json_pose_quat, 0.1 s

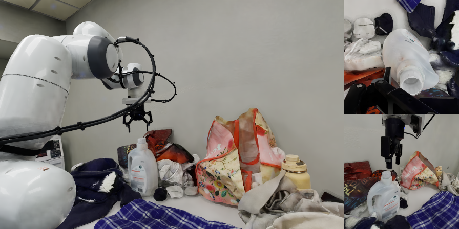R 586 305 341, 1 1 -100, -66 75 1, 88. Camera -78 -424 440, 80 61 -2, 60 -80 -6
{"arm": {"position": [0.586, 0.305, 0.341], "rotation": [0.006, -0.355, 0.935, 0.006], "gripper": 0.088}}

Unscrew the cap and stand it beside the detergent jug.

{"arm": {"position": [0.596, 0.314, 0.344], "rotation": [-0.001, -0.376, 0.927, 0.000]}}
